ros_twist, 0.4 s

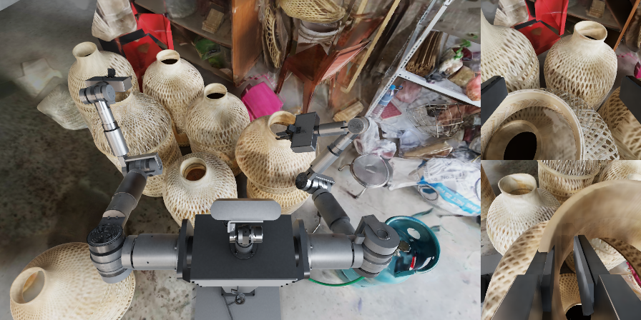R 467 -157 857, 26 77 -59, 97 -23 11, 12. L 764 547 879, 86 -2 -52, -1 -100 1, 79. Camera -142 29 1736, 49 -2 -87, -1 -100 2

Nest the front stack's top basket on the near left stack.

right_twist: {linear: {x: 0.000, y: 0.000, z: 0.000}, angular: {x: 0.00, y: 0.00, z: 0.00}}
right_gripper: {position: 0.000}
left_twist: {linear: {x: 0.022, y: -0.576, z: 0.146}, angular: {x: 0.00, y: -0.19, z: -0.97}}
left_gripper: {position: 0.080}
